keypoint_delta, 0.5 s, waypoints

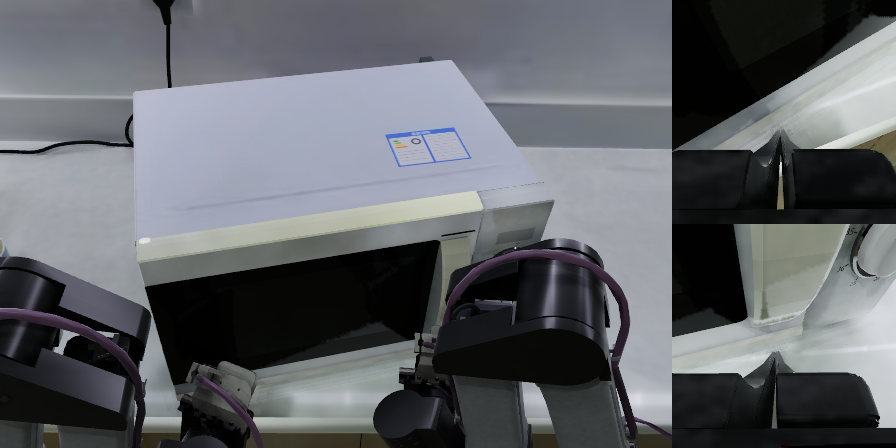R 143 698 474, 13 9 99, 99 -7 -12, 0. L -105 696 415, 30 16 94, 94 13 -32, 0. Camera 714, 1 68 73, 100 -2 0

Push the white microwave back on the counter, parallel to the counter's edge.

R499503507506500500506500499 L497502508499505499499505499
